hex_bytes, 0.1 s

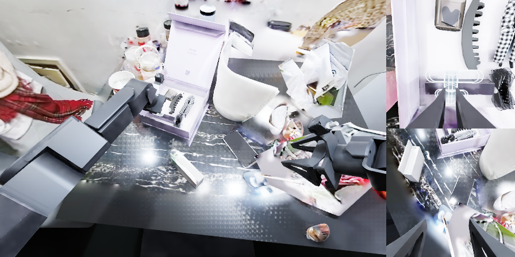R 237 387 150, -50 77 40, 61 -1 79, 56. L -142 557 412, 10 95 28, 93 0 -36, 13. Base. Camera 614, 0 87 50, 100 0 0

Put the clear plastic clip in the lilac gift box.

8008008008008008006E97EC80280D800800800F13800800800
